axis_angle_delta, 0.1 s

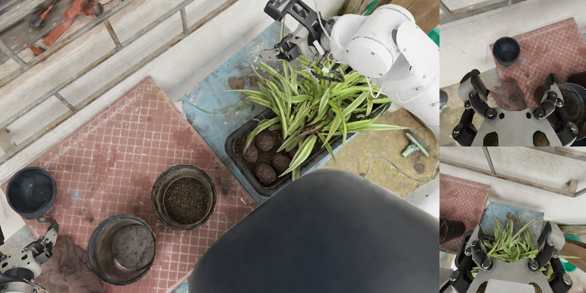R 447 -343 318, 72 19 -67, 27 -96 1, 117. L 450 335 219, 74 -23 -63, -29 -96 2, 118. Camera 191 12 1040, 18 -14 -97, -62 -79 0

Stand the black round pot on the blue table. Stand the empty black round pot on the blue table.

right position: -0.8 2.1 -0.4; rotation: -0.07 1.00 0.05 9.0; gripper: 10.0
left position: -0.6 -0.3 0.3; rotation: 0.19 0.96 -0.19 7.5; gripper: 10.5
